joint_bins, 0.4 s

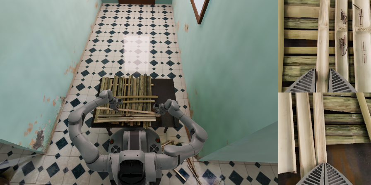R joints -25 -65 -56 -108 8 -40 60, 538 -224 37, 22 29 -93, 97 -16 18, 0. L joints -15 46 99 -90 -19 38 -63, 563 169 63, 4 -16 -99, -100 3 -5, 26. Camera -122 -40 1408, 55 -1 -83, -2 -100 0

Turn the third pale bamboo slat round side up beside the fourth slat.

151 142 120 134 121 116 157 60 124 128 135 128 122 126 132 18
